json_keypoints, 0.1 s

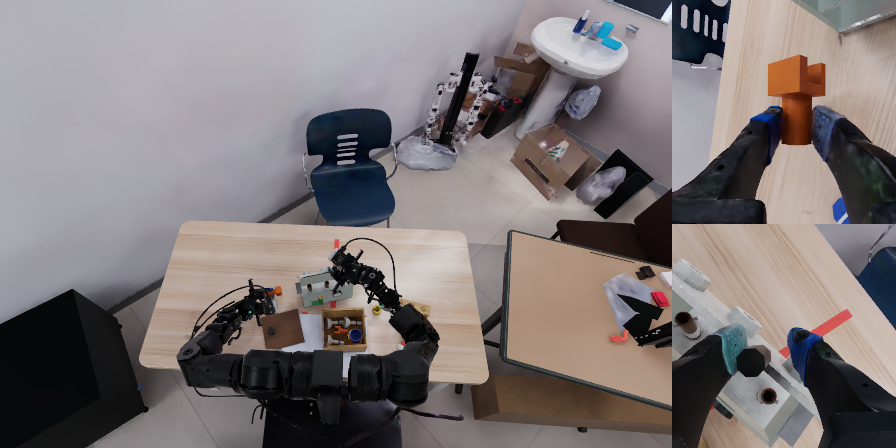R 403 22 198, 52 62 -59, 82 -55 16, 27. L 328 231 116, 69 -49 -54, -68 -18 -71, 17. Camera -161 -4 1321, 54 1 -84, 4 -100 1
{"right": {"points": [340.3, -51.6, 269.0, 383.7, 35.1, 194.6, 422.1, 9.6, 201.9]}, "left": {"points": [245.8, 289.5, 180.1, 315.7, 227.8, 102.3, 341.2, 234.5, 128.9]}}

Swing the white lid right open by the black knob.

{"right": {"points": [382.7, -44.8, 278.2, 417.1, 39.5, 196.8, 454.8, 14.5, 199.6]}, "left": {"points": [245.9, 289.3, 180.2, 321.7, 229.2, 108.6, 335.3, 232.8, 122.8]}}
